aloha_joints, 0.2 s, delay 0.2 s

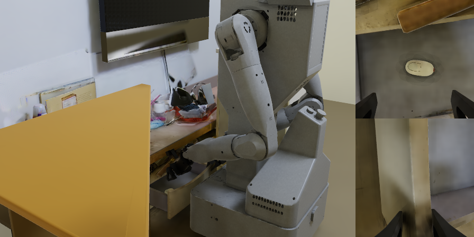R joints 29 -11 17 91 76 -10 30, 287 -128 96, 47 14 -87, 88 2 47, 28. L joints -26 6 -14 -94 5 31 -7, 348 125 135, 57 -9 -82, -15 -99 0, 73. Camera -694 1530 1081, 55 -76 -34, -81 -59 0
[-0.461, 0.098, -0.240, -1.633, 0.085, 0.544, -0.121, 0.81, 0.498, -0.191, 0.300, 1.591, 1.324, -0.173, 0.524, 0.31]

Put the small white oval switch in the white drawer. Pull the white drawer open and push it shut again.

[-0.520, 0.114, -0.227, -1.785, 0.092, 0.648, -0.126, 0.83, 0.506, -0.186, 0.301, 1.585, 1.320, -0.174, 0.517, 0.18]
